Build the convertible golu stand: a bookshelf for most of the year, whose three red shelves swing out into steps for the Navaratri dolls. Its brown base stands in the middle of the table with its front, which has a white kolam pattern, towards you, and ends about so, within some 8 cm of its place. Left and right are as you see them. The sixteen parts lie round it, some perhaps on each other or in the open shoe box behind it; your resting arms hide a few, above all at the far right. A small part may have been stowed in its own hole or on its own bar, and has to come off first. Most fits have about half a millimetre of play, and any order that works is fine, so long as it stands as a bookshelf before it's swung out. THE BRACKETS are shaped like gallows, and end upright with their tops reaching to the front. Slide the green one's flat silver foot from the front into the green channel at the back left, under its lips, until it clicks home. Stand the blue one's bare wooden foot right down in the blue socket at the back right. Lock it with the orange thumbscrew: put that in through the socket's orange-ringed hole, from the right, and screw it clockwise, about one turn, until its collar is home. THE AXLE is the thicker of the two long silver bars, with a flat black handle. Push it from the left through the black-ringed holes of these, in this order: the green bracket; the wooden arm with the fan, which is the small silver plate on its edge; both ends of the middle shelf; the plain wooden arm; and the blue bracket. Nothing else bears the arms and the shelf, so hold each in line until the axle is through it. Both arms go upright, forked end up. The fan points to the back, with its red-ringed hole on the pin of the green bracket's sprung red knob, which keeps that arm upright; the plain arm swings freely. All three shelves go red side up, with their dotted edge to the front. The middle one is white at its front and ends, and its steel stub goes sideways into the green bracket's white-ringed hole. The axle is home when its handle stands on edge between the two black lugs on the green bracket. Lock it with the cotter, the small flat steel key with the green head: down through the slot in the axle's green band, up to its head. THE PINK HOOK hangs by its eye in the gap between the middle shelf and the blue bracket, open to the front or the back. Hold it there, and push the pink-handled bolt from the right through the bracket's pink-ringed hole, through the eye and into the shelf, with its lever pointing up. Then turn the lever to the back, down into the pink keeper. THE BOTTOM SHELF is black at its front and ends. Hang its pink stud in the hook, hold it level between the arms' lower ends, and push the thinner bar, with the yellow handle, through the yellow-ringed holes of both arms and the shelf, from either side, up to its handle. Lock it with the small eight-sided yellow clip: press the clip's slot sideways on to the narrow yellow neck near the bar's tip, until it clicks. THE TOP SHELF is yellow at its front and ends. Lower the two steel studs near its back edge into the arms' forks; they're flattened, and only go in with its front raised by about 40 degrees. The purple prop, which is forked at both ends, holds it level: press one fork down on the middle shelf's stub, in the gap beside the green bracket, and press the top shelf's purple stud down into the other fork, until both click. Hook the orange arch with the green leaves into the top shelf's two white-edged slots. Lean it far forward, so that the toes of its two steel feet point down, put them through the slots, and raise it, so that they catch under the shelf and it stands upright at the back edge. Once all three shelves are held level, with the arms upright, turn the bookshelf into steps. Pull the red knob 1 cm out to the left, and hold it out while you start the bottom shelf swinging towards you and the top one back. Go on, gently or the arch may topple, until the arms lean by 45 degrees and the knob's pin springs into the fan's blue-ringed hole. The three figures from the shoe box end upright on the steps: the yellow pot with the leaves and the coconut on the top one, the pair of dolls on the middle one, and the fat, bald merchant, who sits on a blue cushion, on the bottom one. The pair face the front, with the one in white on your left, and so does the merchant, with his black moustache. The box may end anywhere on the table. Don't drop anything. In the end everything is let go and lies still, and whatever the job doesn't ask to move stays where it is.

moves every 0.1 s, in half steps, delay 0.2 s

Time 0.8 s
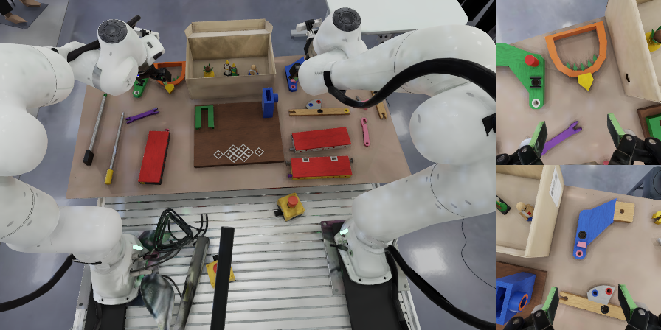C564 R551702438492594534596498528083e588591317 L412709435495594533600506497083e392595311

R524526549485536503500 L463506550499464510500
R509526549485536503500 L463508550501466511500
R482526550483534502500 L466506547504466511495
R475528552483534502500 L467504546504464511495
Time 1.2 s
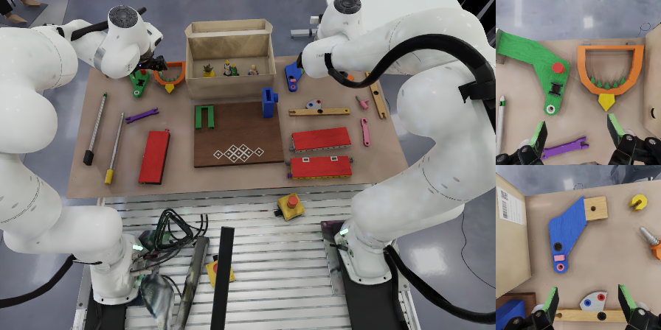C564 R558708447498597525600502502083e587593329 L405710444482594529597511522083e392598322

R468528554485534503500 L466504544504464511500
R468530554485536503500 L466506547504466511500
R469528552485536503500 L467506548507466511500
R466526553485534503500 L467506546508466512500
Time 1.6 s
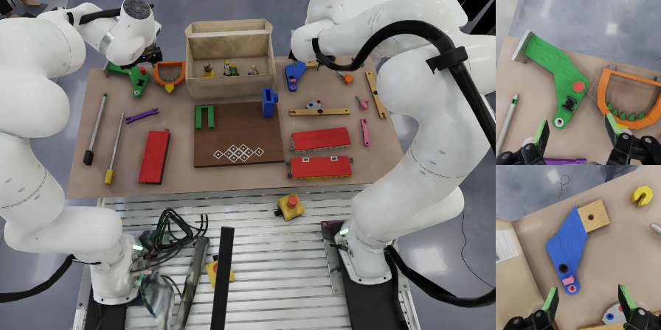C564 R553714457500599514597503476083e583600344 L398712453469592524587517547078e392603331

R465528551485534503500 L468504544510466513500
R466528553483536504500 L468504544510466513500
R482516534490520502500 L468504541511468515500
R494502513 L471506538514470514500
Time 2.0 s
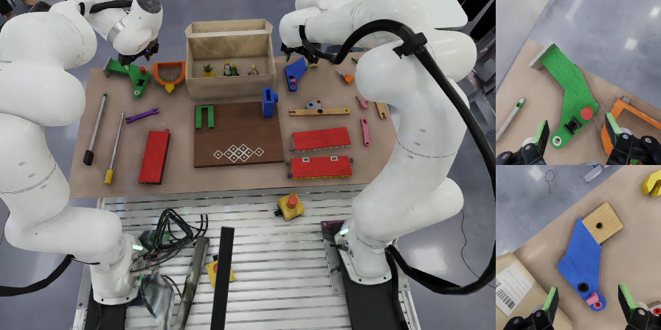C564 R546720467500600503588501452083e579609357 L391713462456588520571520568078e394609341

R502494494 L470510533518470515500
R501496496 L468512528518472515500
L466516521518472515500
L467518517520472514500
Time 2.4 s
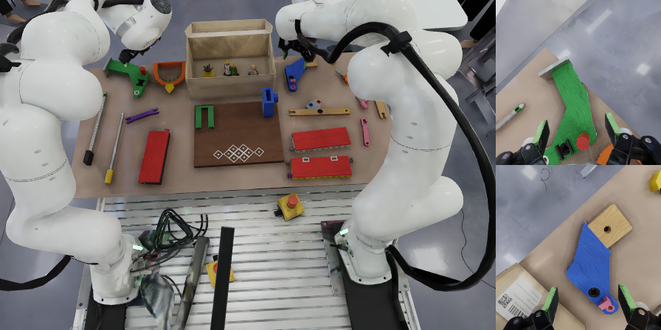C564 R544721470499600500585501447083e578614362 L384715469443580518552517584078e398616349

L470520511520474514500
L475518508517480511500
L479514506512484510500
L488504505506492505500
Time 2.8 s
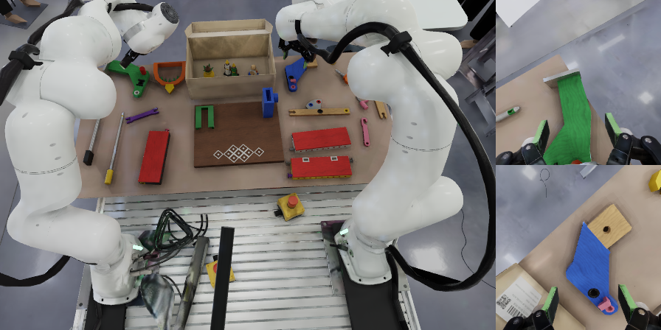C564 R545721470500600500585500447083e578614362 L378720471433572516533509594078e401621354

L491504505506492505500
L492504504507492504500
L487508503508490506500
L489510504508490506500
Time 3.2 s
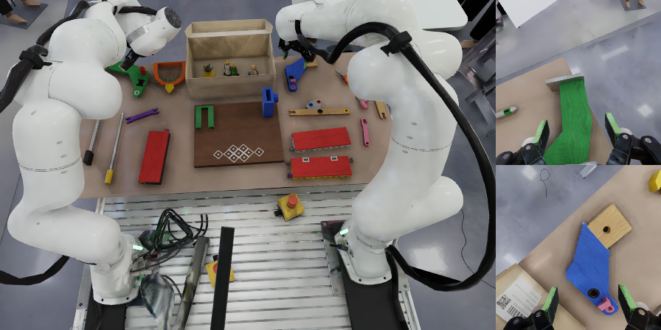C564 R545721470500600500585500447083e578614362 L375721472429569515526505597078e402624356

L488506505508490506500
L491506505506492505500
L493502502
hold
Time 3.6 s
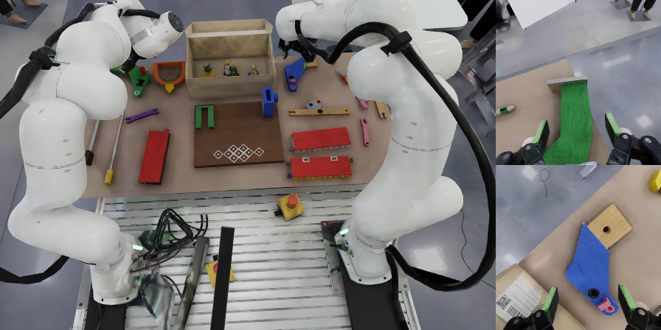C564 R545721470500600500585500447083e578614362 L373723472425565514519501598078e403627357

hold
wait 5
R500522500 L482512503
R502538501 L469522506
R500542503 L468528507
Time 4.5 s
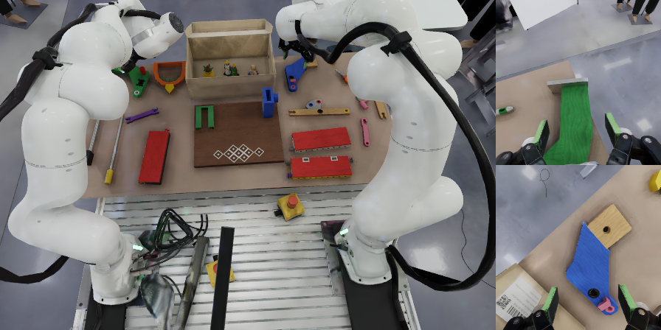C564 R545722470500600500585500447083e578614362 L372724473425564513517500598078e404628358

R500528503 L476522506
R500518500 L483514504
R500520500 L483514504
R500520500 L485516506
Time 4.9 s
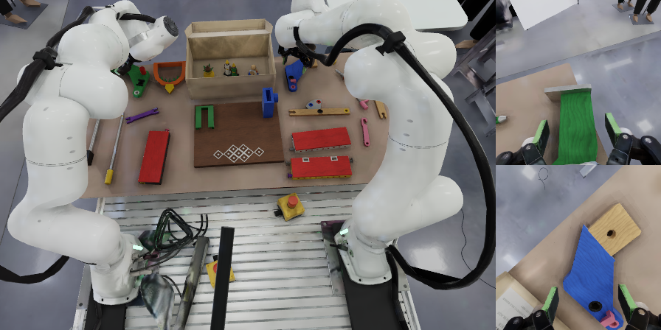C564 R545729470500600500585500447083e577616364 L366728473424564513517500598078e402630360

R500510500 L491510505
R500508500 L493508505
R500510500 L492510504
R500516500 L489512504
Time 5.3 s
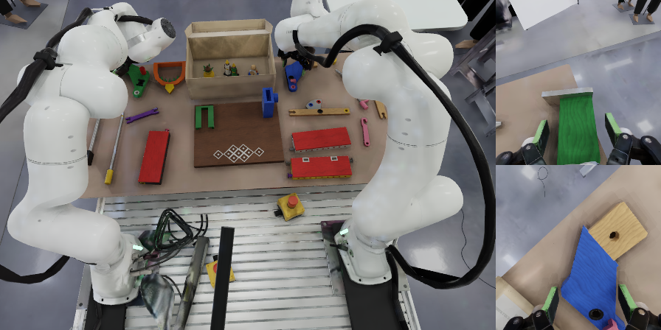C564 R545732470500600500585500447083e577618365 L364730474424564513517500598078e401631360

R500514500 L488512505
R500506500498500499460 L493508505501502498460
R500500500498500499460 L497504503501502498460
R500498500500500500460 L500502500500500500460
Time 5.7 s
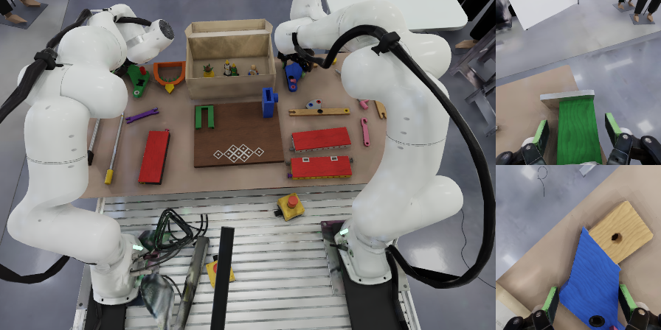C564 R545735470500600500585500447082e576618366 L362731474425564513517500598077e401631361

R502500501500500500460 L500500500500500500460
R502500501500500500460 L500500500500500500460
R501498498500500500460 L502502501500500500460
L500502500500500500460
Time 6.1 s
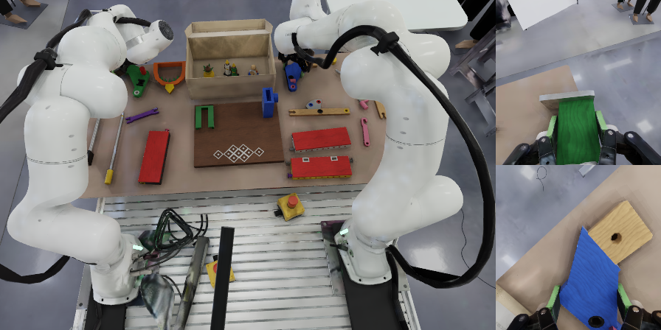C564 R545735470500600500585500447075e576619366 L361732474425564514518500598053e401631361

L500500500500500500460
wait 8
R499454502499500504490 L511462491499500494490
R497408500499500507490 L521422481499498492490
R498392499497500516490 L539426462498498483490
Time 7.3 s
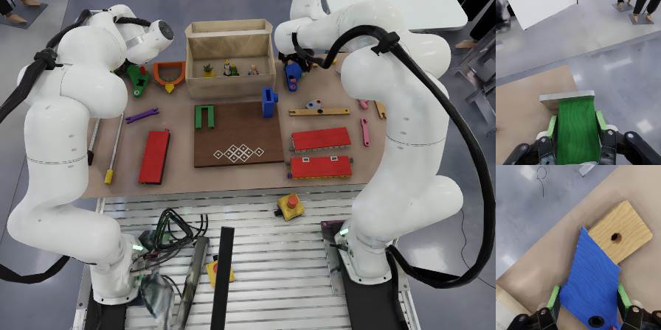C564 R545734470500600500585500447075e577618365 L362731474425565514518500598053e401630360

R498420496496500523490 L548466449497498479490
R499448502497500526490 L556508445496498476490
R500468500497500516490 L528500469499498486490
R492458494497500516490 L530486470500498484490
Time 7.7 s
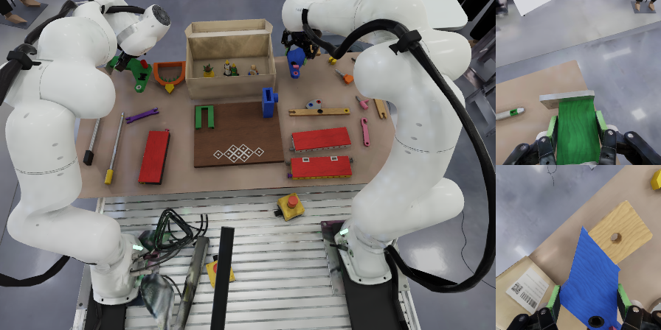C564 R545715470488599499584510447075e581612360 L371721467433573512516499599053e400620353

R488454493498500522490 L542492459498498480490
R496438492498500527490 L556494445498498475490
R502458491499500517490 L531490466499498486490
R493470484498500514490 L530494467497498485490
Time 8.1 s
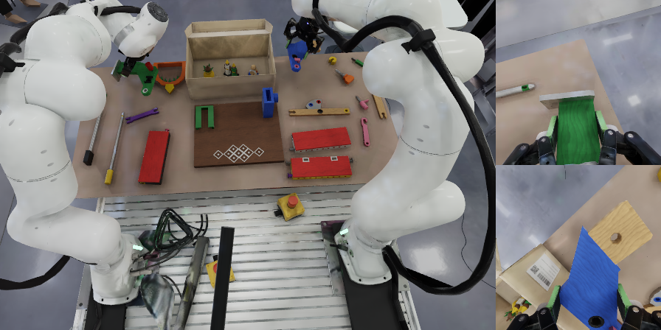C564 R544706470474597498582521446075e584609358 L379720460443582511514497599053e398614347

R485470477499502520490 L542498462498498480490
R490450471498502527490 L559490448499498473490
R498466477499500517490 L531488466500500484490
R489480473497498516490 L530494467497500485490
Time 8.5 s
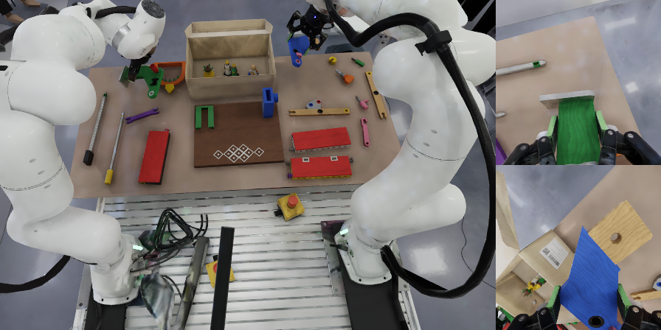C564 R543698466461592497578531445075e587605354 L388719452454588509512496599053e397609341

R480480462499500520490 L542498462498498480490
R484464447498502527490 L559490448498498475490
R495474465500502516490 L529488465500498484490
R487482466497500516490 L528494469500498484490
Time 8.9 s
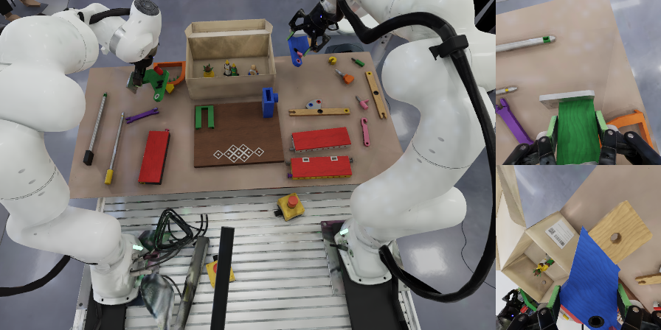C564 R540692459449586496573541445075e589602348 L397718445466594508510495599053e396605335

R479480459498500522490 L544498463498498480490
R482468441498500527490 L560490446498498475490
R495476462500500516490 L532488464499500486490
R488480464500500516490 L530492470500500484490
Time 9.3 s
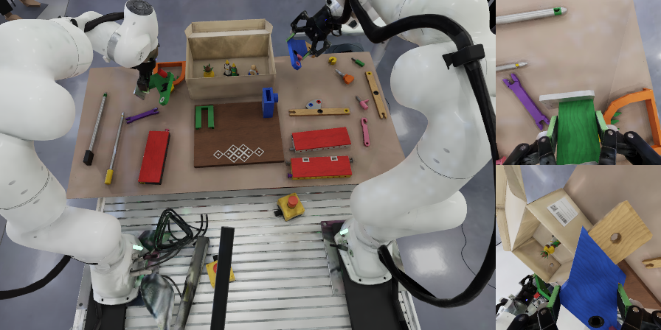C564 R538687451437578495566550444075e590598341 L406717437478597507508495600053e395601329

R481478461498500522490 L544496463499498479490
R483468442498502527490 L559490448499498473490
R492476462500502516490 L531490463499498486490
R490480465500500516490 L530492470499498486490
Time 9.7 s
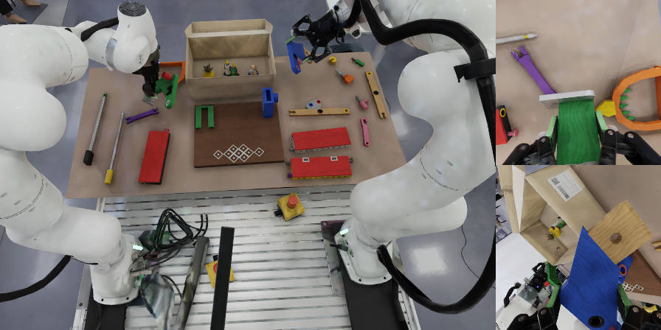C564 R535682441427568494559558444075e591595333 L414716430491599506506495600053e394598322

R483476457498500522490 L544494466498498480490
R482468443497500529490 L561490449499498473490
R494478464500502516490 L534490466500498484490
R488478467498500514490 L531492469500498484490
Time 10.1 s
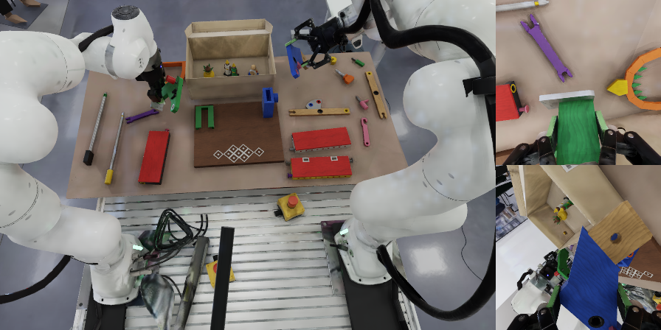C564 R533677432418557494550565443075e591592326 L423714422504600504504495600053e394596316

R484474460498500522490 L544492463501498480490
R482466441498500527490 L559490448501498474490
R493480465500502516490 L535492464500498484490
R487486471500502516490 L533492473500500484490
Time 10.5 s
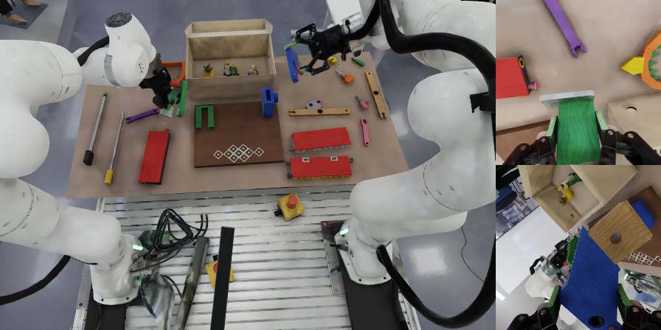C564 R530672424411545493541570442075e590591320 L432713414517598504501495600053e393594310

R480486471498500522490 L544492466499498479490
R477486455497500529490 L559490448499498473490
R486488473500502516490 L534492466500498484490
R482502485500502516490 L533490473502498486490
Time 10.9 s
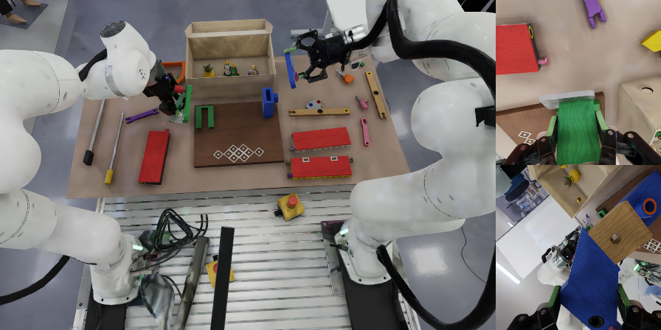C564 R527669416406532493530575441075e590590315 L441712407530595504499496600053e393593304

R470514486499500520490 L544490466500498482490
R464526481497500529490 L560488446499498473490
R480516493499502517490 L533492467501498483490
R473522501499502517490 L529500475501498483490
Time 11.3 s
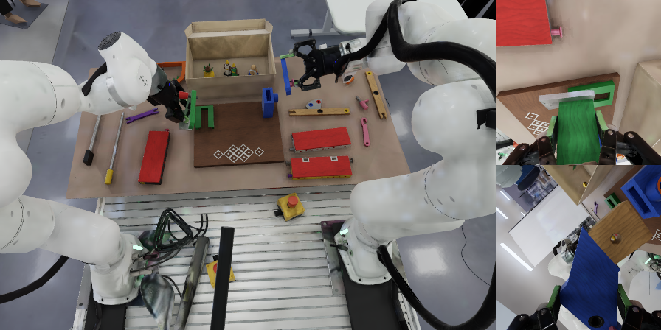C564 R522671411402519493520577440075e590590316 L450710399541591504497497600053e392593299

R465532502499500520490 L536506473499496479490
R456550500497500526490 L548508462499498473490
R475532505499500517490 L526502478502498486490
R492500506501500506490 L511510493500498487490
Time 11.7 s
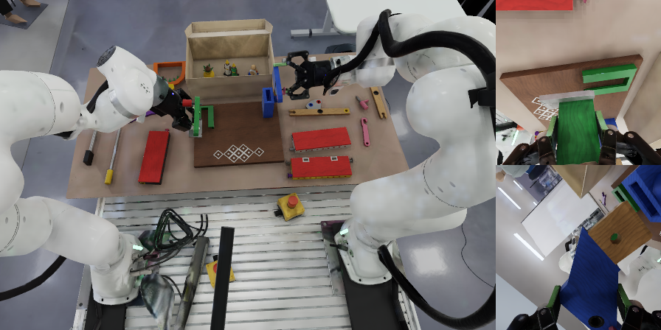C564 R516677409400506493509578439075e590592324 L457711392553585504495498600053e390593296

R499488504 L506520499500498487490
R499496502 L505530497500498487490
L504516501501498493490
L506506502501500493490
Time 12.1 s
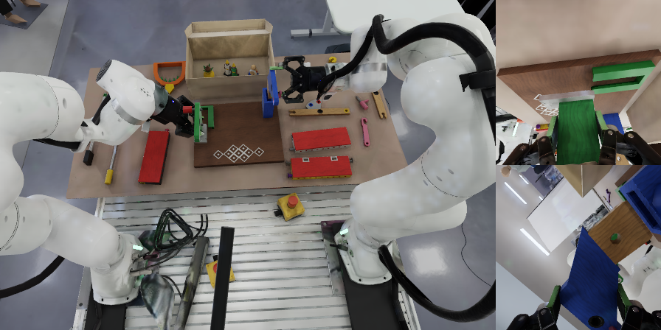C564 R514679410400501493505579439075e591593330 L460715390561579504494499600053e390593298

L503510500501500493490
L504516498501500493490
L506514499501498493490
L504510501501498493490
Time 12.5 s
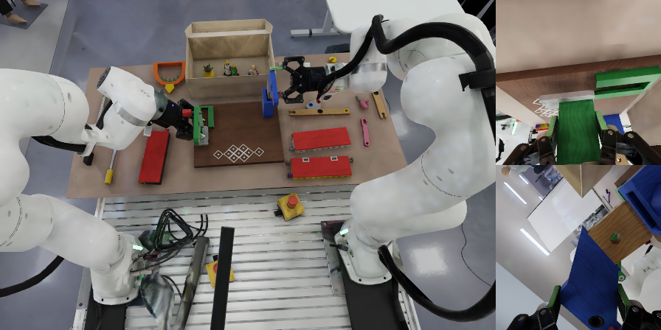C564 R514679410400501493505579438075e591593330 L460718389564577504494499600053e391593301

L502512501501500493490
L503508500
hold
L503496503
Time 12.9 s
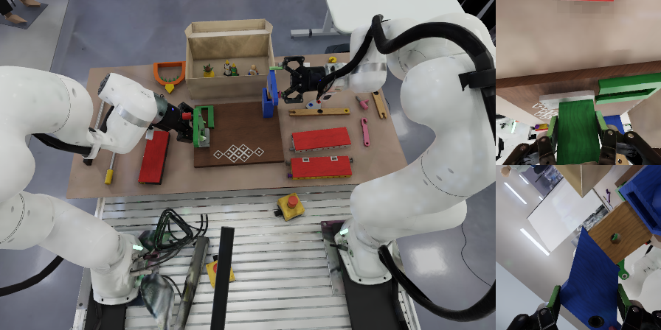C564 R514679410400501493505579438075e591593330 L461721389567574505493500600053e392593303

L502496501
L502496501
hold
hold
hold
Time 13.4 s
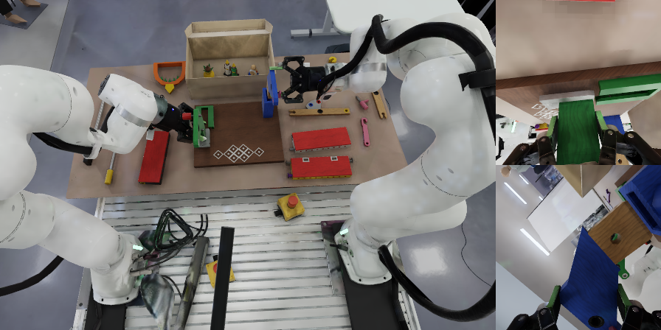C564 R514679410400501493505579438075e591593330 L461721389567574505493500600053e392593304

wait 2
R500506500
R500512500
R500512500
R498512499503500500490
R498512499
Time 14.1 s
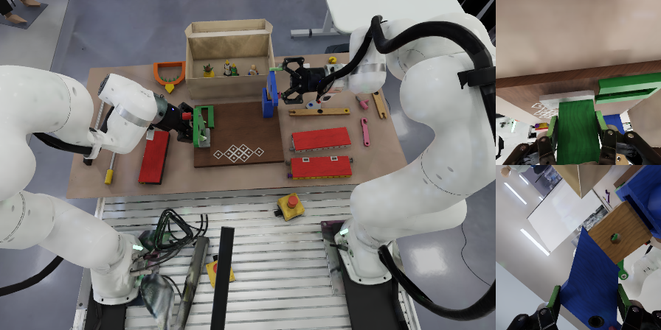C564 R514681410400501493505578438075e591594331 L461720389567574505493499600053e392593304

R498514499
R500514500
R500514500
R500512500
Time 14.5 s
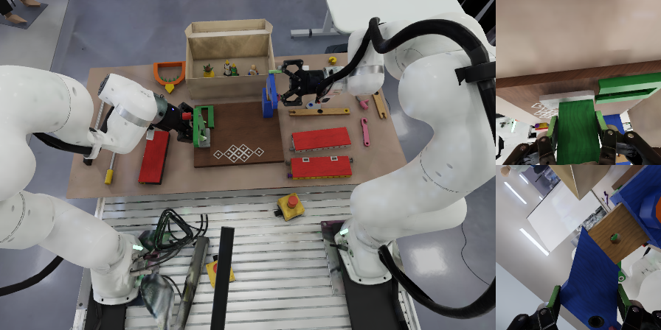C564 R513683410400501493505579439075e591594333 L461720389567574505493499600053e392593304

R500512500
R500512500
R501512498
R501514498
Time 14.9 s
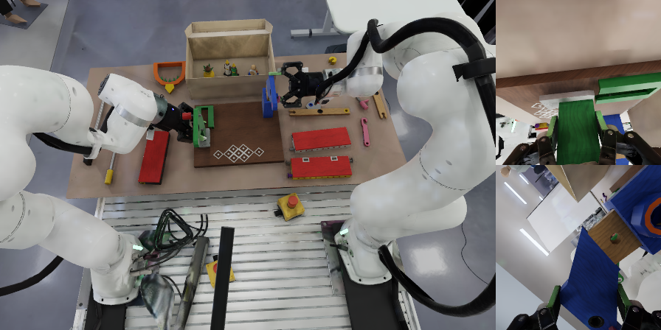C564 R513685410400501493505579439075e591595335 L461720389567574505493499600053e392593304

R500514500
R500512500
R500514500
R501512498
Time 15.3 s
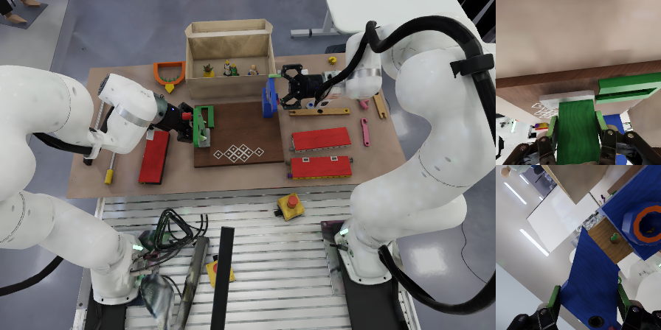C564 R513688410400501493504579439075e591596337 L461720389567574505493499600053e392593304

R501512498
R501512498
R501514498
R501514498
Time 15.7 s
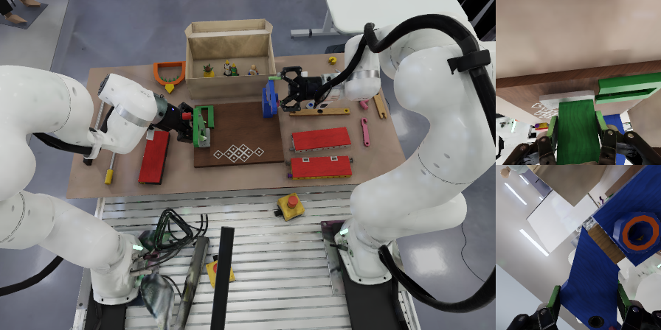C564 R513690410400501494504579439075e591597339 L461720389567574505493499600053e392593304

R500514500
R500514500
R501512498
R501508498
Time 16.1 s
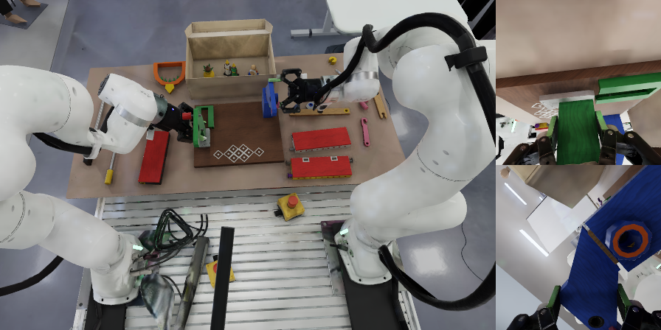C564 R513692410400501494504579439075e591597341 L461720389568574505493499600053e392593304

hold
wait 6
R501508498 L502506501
R501512498 L503512500
R501514498 L503516500498498499490
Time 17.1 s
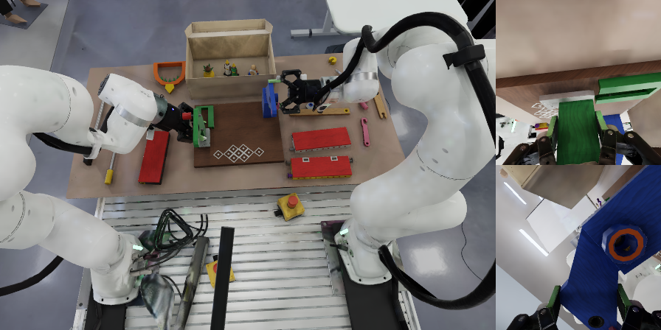C564 R513693410400500493504579439075e591598342 L461720389568574505493499600053e392593304

R501520498 L502514507
R500526500 L501508514
R500528500 L501506514
R500528500 L502506507
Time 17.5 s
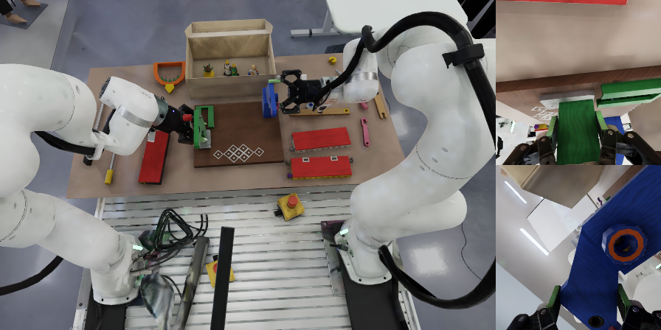C564 R514693410400499493504579439075e591598342 L461722389568573505492500600053e393594305

R500528500
R500528500
R500528500
R500528500
R500528500
R500528500
R500528500
R500528500
R500528500 L498502509
R500528500 L497502516
R500528500 L496502520
R500528500 L495502519
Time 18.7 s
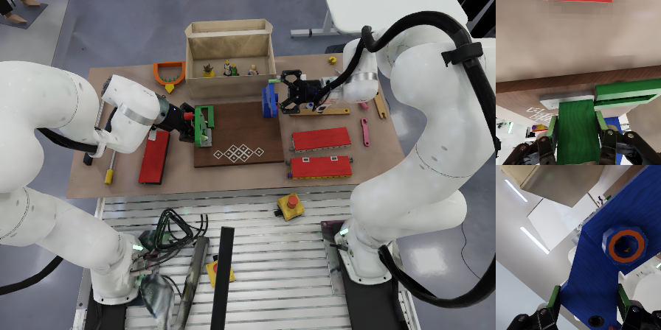C564 R514693410400498493503579439075e591599343 L462723391568573505492500600053e394594307

R500528500 L495500519
R500528500 L493500520
R500528500 L495502525
R500528500 L497502526
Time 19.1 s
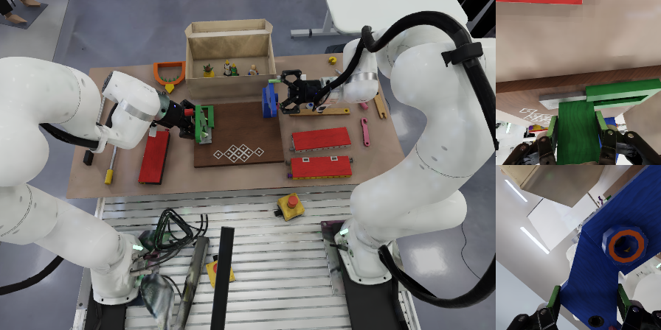C564 R514693410400498493503579439075e591599343 L461723395568573505493500600053e395595310

R500528500 L497500519
R500528500 L497500519
R500528500 L498500522
R500528500 L498500524
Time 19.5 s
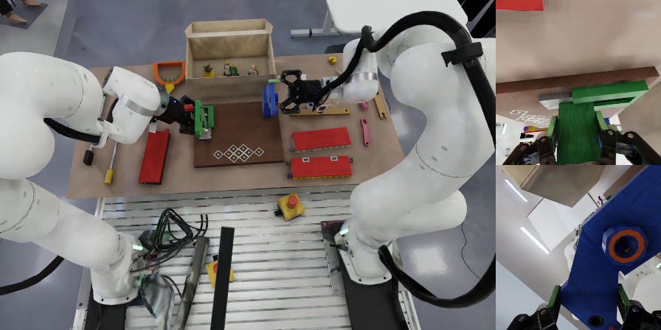C564 R514693410400498493503579439075e591599343 L461723399568573505492500600053e396595313

R500528500 L498500524
R500528500 L499500520
R500528500 L498500522
R500528500 L498500524
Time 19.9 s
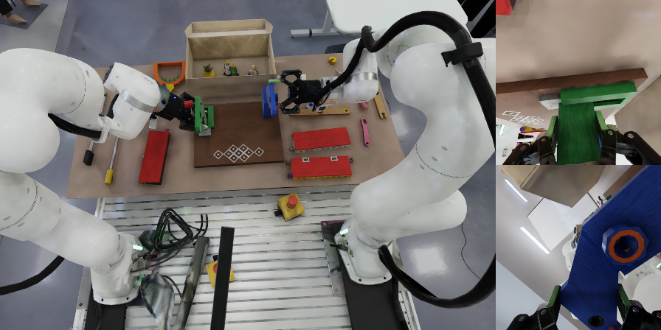C564 R514693410400498493503579439075e591599343 L461723403568573505492500600053e396596315

R500528500 L498500522
R500528500 L498500522503500500490
R500528500 L498500522504500501490
R500528500 L499500523507500501490
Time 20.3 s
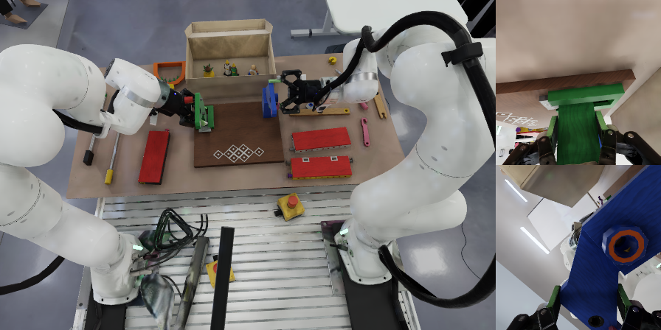C564 R514693410400498493503579439075e591599343 L460723407568573505492500600053e397597318

R500528500 L498500524507500501490
R500528500 L498500524
R500528500 L497500526
R500528500 L498500524
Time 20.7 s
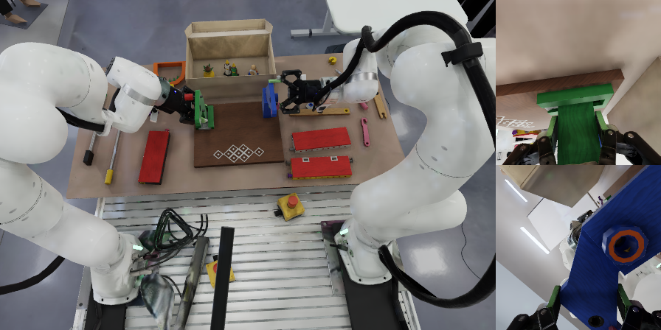C564 R514693410400498493503579439075e591599343 L460723410568573507493497600053e398597319

R500528500 L497498516503500500490
R500528500 L497498513
R500528500 L497498516
R500528500 L497498519
